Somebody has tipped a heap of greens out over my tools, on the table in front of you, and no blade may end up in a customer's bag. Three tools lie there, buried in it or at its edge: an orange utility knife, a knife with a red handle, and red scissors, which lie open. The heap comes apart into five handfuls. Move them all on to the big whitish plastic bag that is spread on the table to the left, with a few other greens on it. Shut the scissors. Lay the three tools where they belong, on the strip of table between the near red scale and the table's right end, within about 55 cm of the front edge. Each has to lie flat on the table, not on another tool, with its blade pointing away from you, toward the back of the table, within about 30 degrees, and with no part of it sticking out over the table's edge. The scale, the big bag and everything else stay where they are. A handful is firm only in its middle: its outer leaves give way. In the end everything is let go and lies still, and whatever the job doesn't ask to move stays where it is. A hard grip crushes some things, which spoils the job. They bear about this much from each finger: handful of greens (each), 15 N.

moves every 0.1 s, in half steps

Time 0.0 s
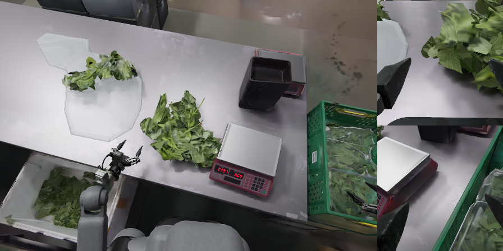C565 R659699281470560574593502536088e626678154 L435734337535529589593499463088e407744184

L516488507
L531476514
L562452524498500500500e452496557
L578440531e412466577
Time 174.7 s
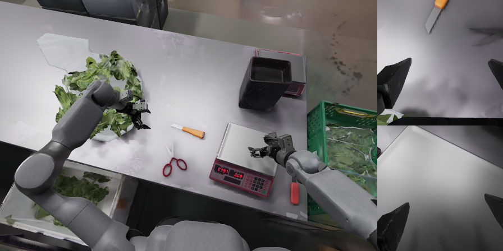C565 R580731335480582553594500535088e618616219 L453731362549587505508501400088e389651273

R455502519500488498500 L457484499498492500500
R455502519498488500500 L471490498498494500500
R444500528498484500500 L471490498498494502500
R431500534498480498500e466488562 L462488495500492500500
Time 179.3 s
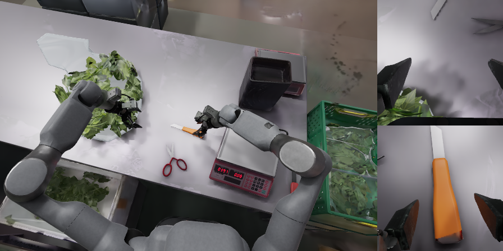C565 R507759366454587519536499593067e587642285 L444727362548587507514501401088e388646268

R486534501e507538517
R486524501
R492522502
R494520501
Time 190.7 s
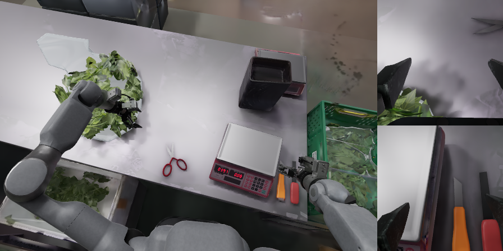C565 R616732309507585552599501486088e600604200 L444727362548587507514501401088e388646268

R465494530
R463500528502494498500
R454500536
R437502543500494500500
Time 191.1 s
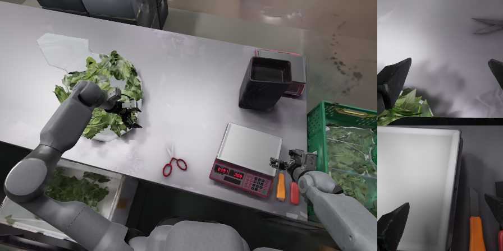C565 R607732316506585553599500488088e599603207 L444727362548587507514501401088e388646268

R459502529500494500500
R460502526500494500500
R449500533502494500500
R435500540502492498500e513508536
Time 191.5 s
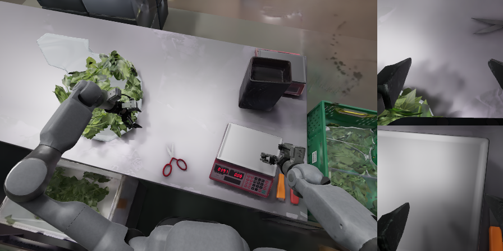C565 R598731323504584554600500492088e599603213 L444727362548587507514501401088e388646268

R458502523e522512520
R449502519500494502500
R441502520
R428500527502494500500
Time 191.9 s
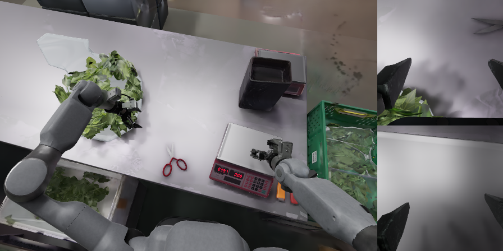C565 R587731327502584555600501495088e601604219 L444727362548587507514501401088e388646268

R455500517502494498500e521514522
R453502511500494500500e530520518
R435502511500496502500
R422500516502494500500
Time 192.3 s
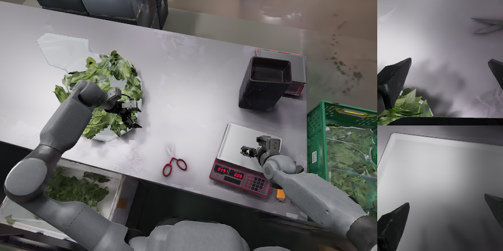C565 R576731331501583556600501497088e602606224 L444727362548587507514501401088e388646268

R449502508500494500500e520516527
R452504504500494500500e531524524
R436502505
R419500504502494500500
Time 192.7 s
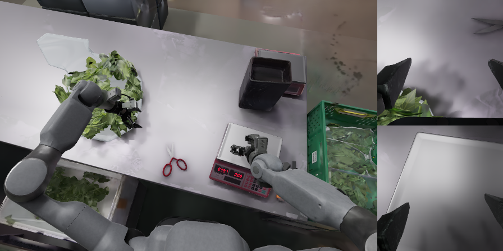C565 R565731333500582557600501500088e604608230 L444727362548587507514501401088e388646268

R449502500500494498500e520522531
R449504498500494500500e538534535
R433502499501496504500
R418500498500494502500
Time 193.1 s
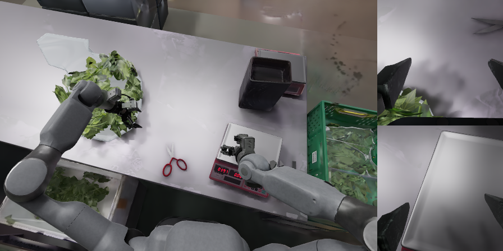C565 R554731333499582557600499503088e608613238 L444727362548587507514501401088e388646268

R444502497
R443502499501494504500
R437500501e518548560
R422500499500494500500e513558575
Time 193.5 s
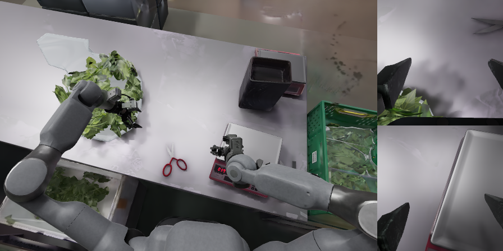C565 R542731333498582558600499506088e611621249 L444727362548587507514501401088e388646268

R442500497500494502500
R445502499500494502500
R439502500502496500500e481528555
R422502499502494500500e475536568
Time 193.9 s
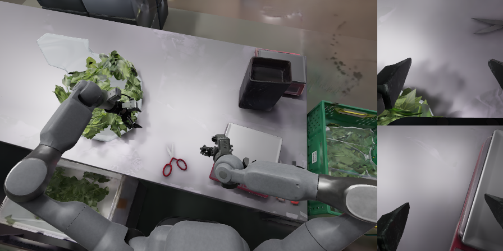C565 R530731333495581558600499509088e609627259 L444727362548587507514501401088e388646268

R446504497
R447508499500494502500
R441512502e470532555
R426516499502494500500e461544567
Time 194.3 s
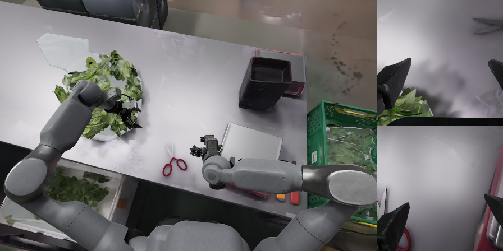C565 R518732333493580559599500512088e603632269 L444727362548587507514501401088e388646268

R448512496
R453518497
R445524501500496500500e464546552
R430532498500492500500e456562564
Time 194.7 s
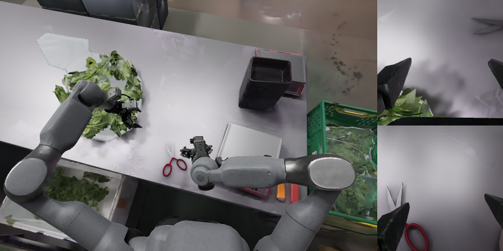C565 R507736334491580560599500515088e596639278 L444727362548587507514501401088e388646268

R452524495
R456528497
R449534502502496500500e458554543
R438544498502494498500e451568551
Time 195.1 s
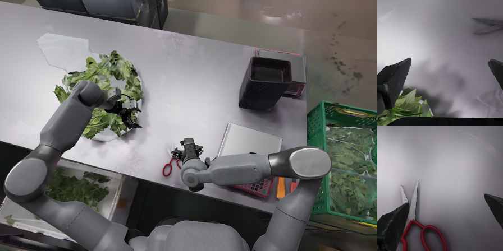C565 R497741334489579560598500518088e589647286 L444727362548587507514501401088e388646268

R460534492
R460528496500496500500
R462526502
R461532498e468546525
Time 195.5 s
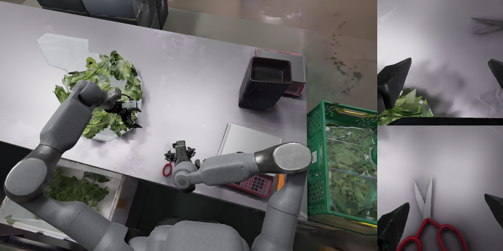C565 R488747333488579560598500520088e581654292 L444727362548587507514501401088e388646268

R469526500500498500500e478548521
R475522497
R479516498500496500500
R482512500
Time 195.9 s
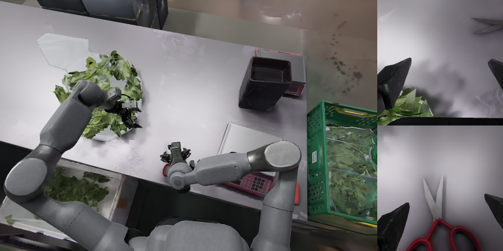C565 R483750333486579560598501521088e578660294 L444727362548587507514501401088e388646268

R488512500
R490510502e491522508
R492510502e495522507
R491510498
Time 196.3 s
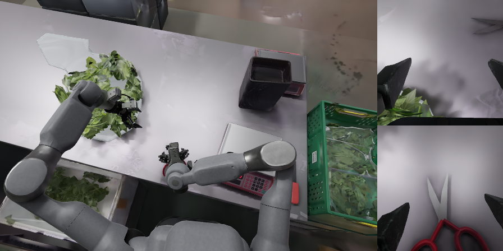C565 R481752333486579560598501522088e576663295 L444727362548587507514501401088e388646268

R492508500
R492506502
R498504500
hold
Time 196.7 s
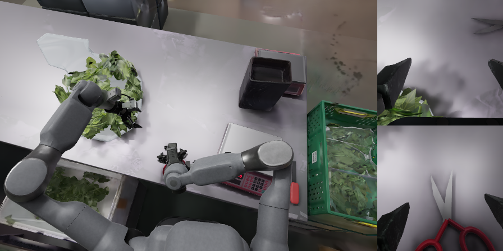C565 R479753333486579560598501522088e574663296 L444727362548587507514501401088e388646268

hold
hold
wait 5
R497518505500496500475
R496536509500494498475
